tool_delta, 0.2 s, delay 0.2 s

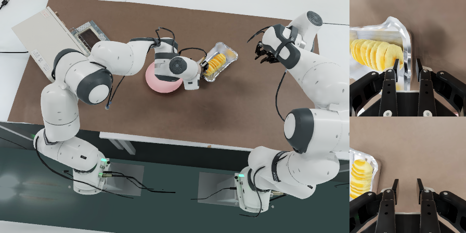R 429 1026 650, -23 97 13, 84 26 -47, 30. L 161 1135 624, 40 85 36, -63 53 -56, 32. Camera 1166, 1 95 32, 100 -1 0

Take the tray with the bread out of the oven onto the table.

R500500500500500500499 L500492440500500499503
